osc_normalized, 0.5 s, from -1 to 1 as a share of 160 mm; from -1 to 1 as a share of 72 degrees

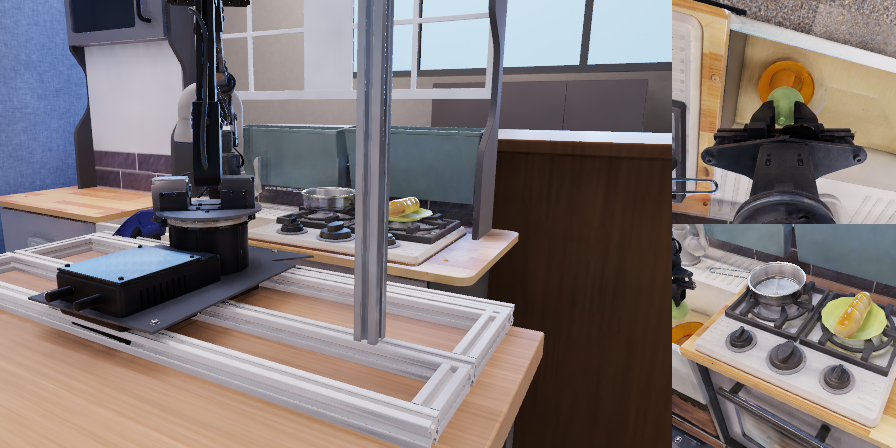R 264 224 19, 1 0 -100, -25 97 0, 20. Camera -412 -408 191, 84 50 -21, 52 -86 0

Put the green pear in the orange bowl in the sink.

[-0.002, 0.000, -0.247, -0.001, 0.001, 0.000, 0.57]
